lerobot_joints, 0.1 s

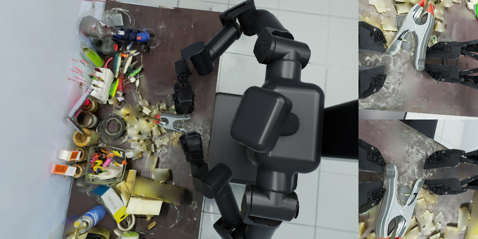R joints -18 -49 42 -127 6 36 69, 288 -67 19, -14 56 -81, 97 25 1, 17. L joints 3 41 -37 -150 -8 75 -41, 252 47 19, 20 -54 -81, -94 -33 -1, 26. Camera 276 98 1164, 3 -11 -99, -99 -13 -2
{"right_j1.pos": -18.0, "right_j2.pos": -49.5, "right_j3.pos": 42.5, "right_j4.pos": -127.4, "right_j5.pos": 5.6, "right_j6.pos": 35.8, "right_j7.pos": 68.8, "right_grip.pos": 21, "left_j1.pos": 3.1, "left_j2.pos": 40.8, "left_j3.pos": -37.2, "left_j4.pos": -150.3, "left_j5.pos": -8.2, "left_j6.pos": 74.9, "left_j7.pos": -41.3, "left_grip.pos": 31}

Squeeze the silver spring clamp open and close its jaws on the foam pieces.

{"right_j1.pos": -16.4, "right_j2.pos": -48.5, "right_j3.pos": 42.4, "right_j4.pos": -130.2, "right_j5.pos": 4.6, "right_j6.pos": 37.8, "right_j7.pos": 67.5, "right_grip.pos": 19, "left_j1.pos": 1.7, "left_j2.pos": 39.3, "left_j3.pos": -39.6, "left_j4.pos": -151.1, "left_j5.pos": -7.9, "left_j6.pos": 74.7, "left_j7.pos": -41.7, "left_grip.pos": 29}
